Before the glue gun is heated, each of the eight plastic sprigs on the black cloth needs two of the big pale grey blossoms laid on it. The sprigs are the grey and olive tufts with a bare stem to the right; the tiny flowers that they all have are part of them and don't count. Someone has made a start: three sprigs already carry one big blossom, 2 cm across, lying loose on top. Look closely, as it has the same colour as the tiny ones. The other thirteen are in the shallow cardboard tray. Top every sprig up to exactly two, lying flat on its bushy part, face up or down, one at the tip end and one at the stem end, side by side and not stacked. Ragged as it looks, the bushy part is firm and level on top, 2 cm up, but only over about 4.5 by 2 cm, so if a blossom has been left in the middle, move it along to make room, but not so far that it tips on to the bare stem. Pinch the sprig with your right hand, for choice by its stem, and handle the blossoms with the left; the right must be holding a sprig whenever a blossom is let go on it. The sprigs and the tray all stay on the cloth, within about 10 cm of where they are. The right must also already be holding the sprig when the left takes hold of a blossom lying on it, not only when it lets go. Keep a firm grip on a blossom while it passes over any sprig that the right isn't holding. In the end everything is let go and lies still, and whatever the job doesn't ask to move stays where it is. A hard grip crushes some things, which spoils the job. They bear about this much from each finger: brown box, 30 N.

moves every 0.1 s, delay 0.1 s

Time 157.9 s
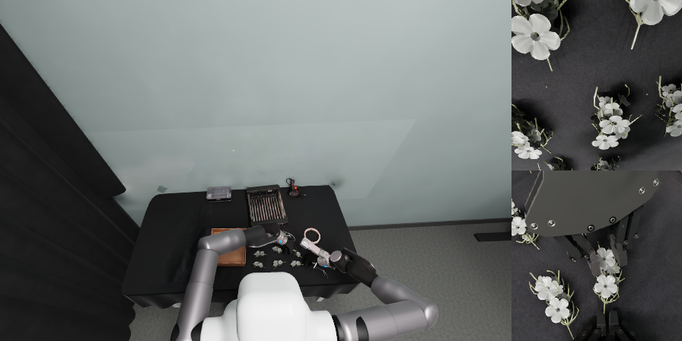C550 R560818361450579536559500581003e634722282 L552813366549587491519500598018e454719334

L500503499500501500514e497510498
L499503499500501500512e496510498
L500500500499499499509
L498501501
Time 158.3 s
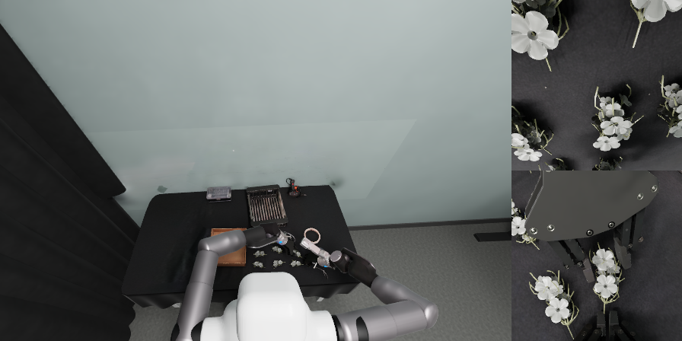C550 R560818361450579536559500581003e634722281 L553813366549586490519500598029e454721333

L498500501
L498500501
L494493501
L490486501
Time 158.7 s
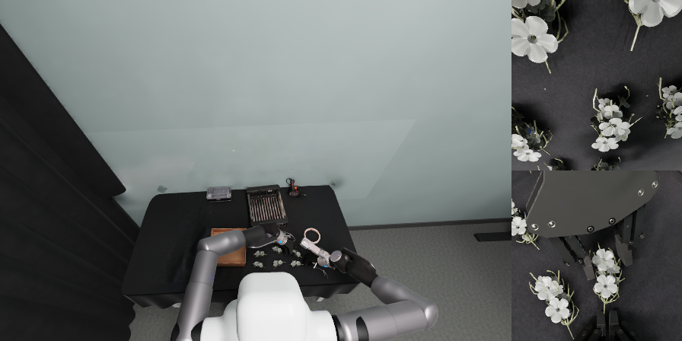C550 R560818361450579536559500581003e634722281 L551812366549587490519500598029e450719334

L479480505
L471478506
L475484506
L485490504
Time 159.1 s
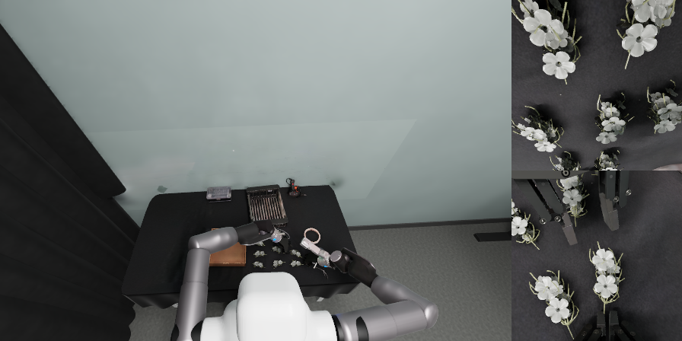C550 R560818361450579536559500581003e634722281 L542806367549587491519500598029e444716334

L492494501
L493495502
L494495502
L493495501
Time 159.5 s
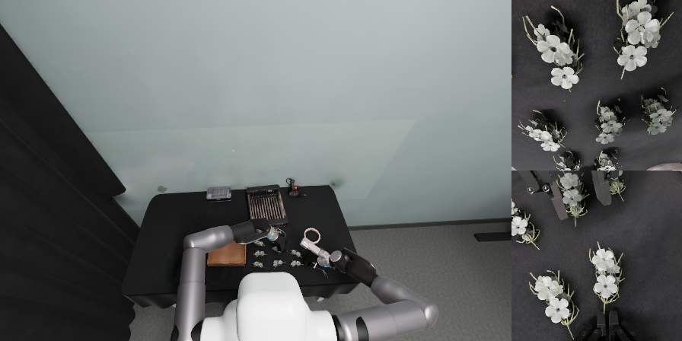C550 R560818361450579536559500581003e634722281 L540804368549587490519500598029e440714334

L493495501
L496497501
L499498501
hold
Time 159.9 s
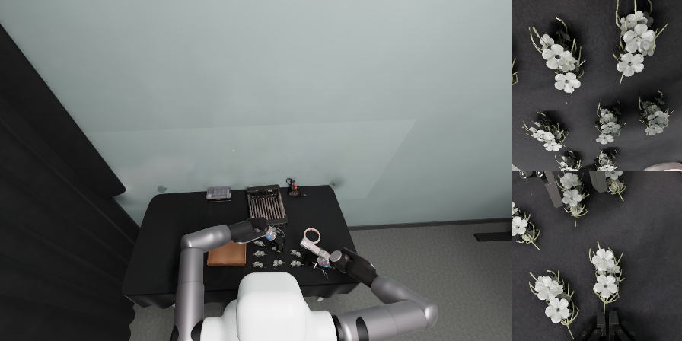C550 R560818361450579536559500581003e634722281 L538803368549587491519500598029e437712334

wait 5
R500500500500500500514 L485494500
R500499500500500500513 L471489500
R500499500500500500510 L474491502
R500499500 L476491500
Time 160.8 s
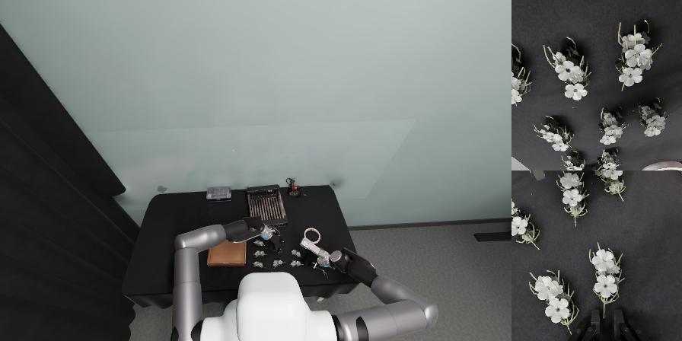C550 R560818361450579536559500581015e634722281 L530800368549587491519500598029e431710333

R500498500 L471489498
R501498500 L472490502
R503486499 L473490501
R505474497 L471489499
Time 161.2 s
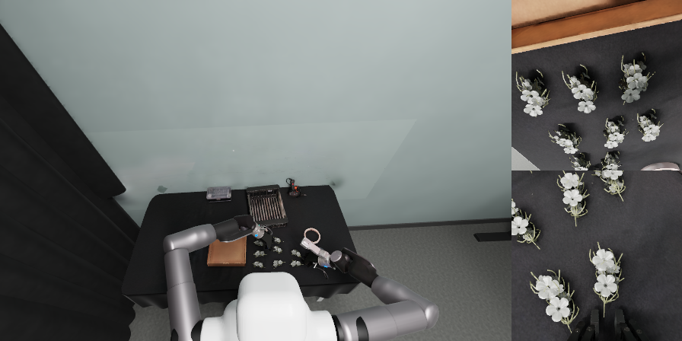C550 R561817360450579536559501581015e634720280 L520796367549586490520500598029e422706331

R509466495 L470490501
R513466492 L475491501
R513472493 L482493500e489488495
R512479494 L482493500e490488494
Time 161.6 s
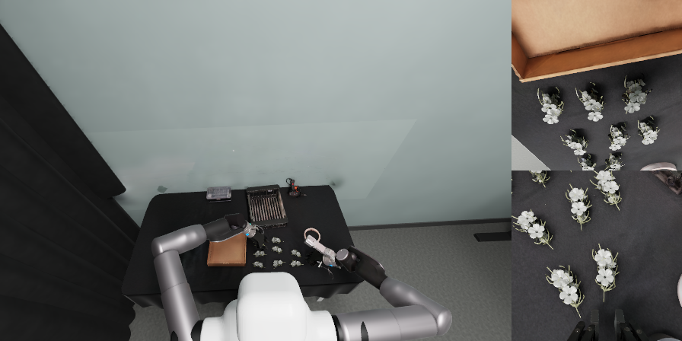C550 R565804357450579536559500581015e636712275 L510792367549586490520500598029e415702327

R511482493 L480493501
R507489496 L479493501
R503495499 L481493501
L483494500
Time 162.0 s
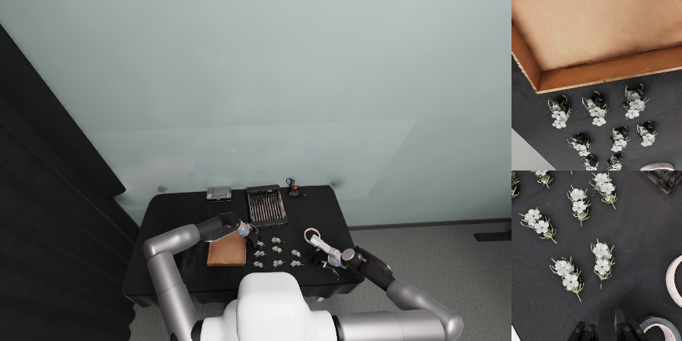C550 R568800356450579536559500581015e637707272 L503789366549587490520500598029e410699325

L485495500
L491497500
L492497500
L491497500
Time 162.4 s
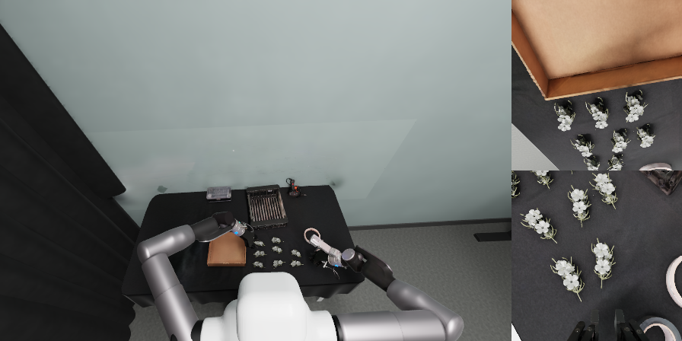C550 R568799356450579536559500581015e637706272 L499787366549587490520500598029e407697323

L492498501e498492498
L494499500e500492499
L494499500
L495498500
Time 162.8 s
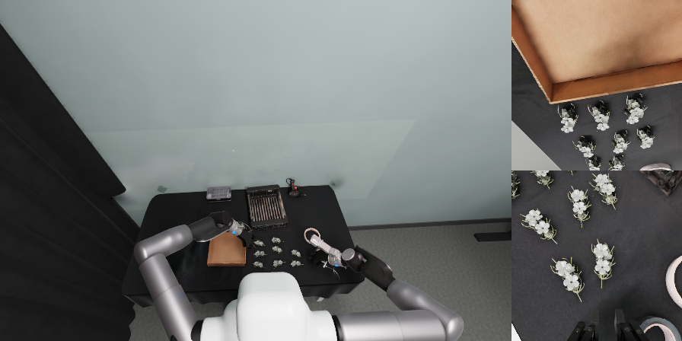C550 R568799356450579536559500581015e637706272 L496786366549587490520500598029e406695321

L494498501
L493498500
L495499500
L497500500
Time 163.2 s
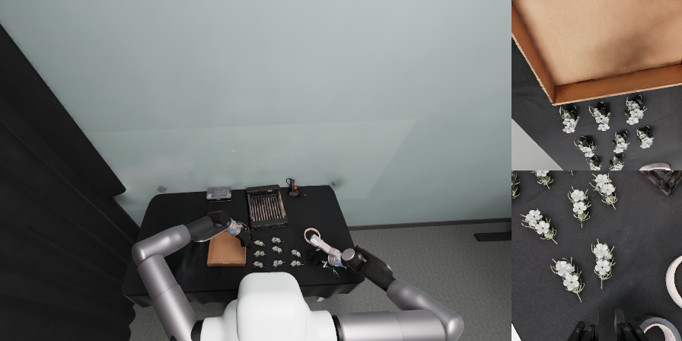C550 R568799356450579536559500581015e637706272 L494785366549587491519500598029e405695321

hold
hold
hold
hold
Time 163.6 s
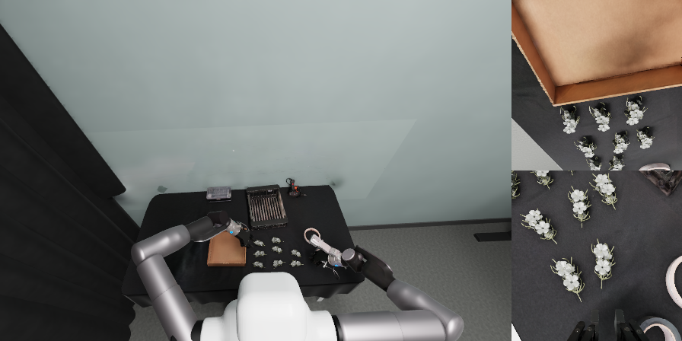C550 R568799356450579536559500581015e637706272 L493785366549587491519500598029e405695320

hold
hold
hold
hold
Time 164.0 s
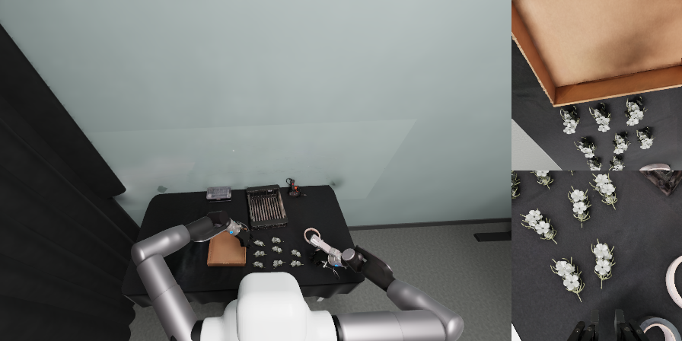C550 R568799356450579536559500581015e637706272 L493786366549587491519500598029e405695320

hold
hold
hold
hold
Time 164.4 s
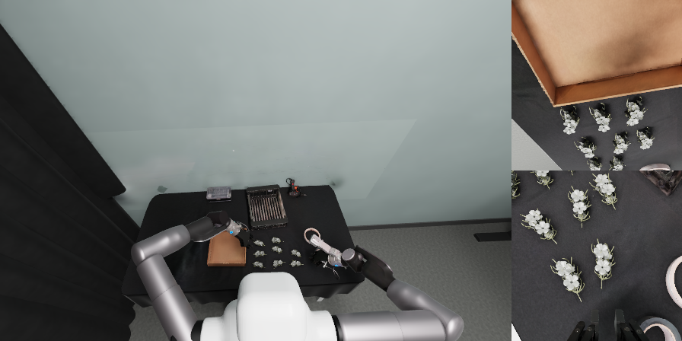C550 R568799356450579536559500581015e637706272 L493786366549587491519500598029e405695320

done
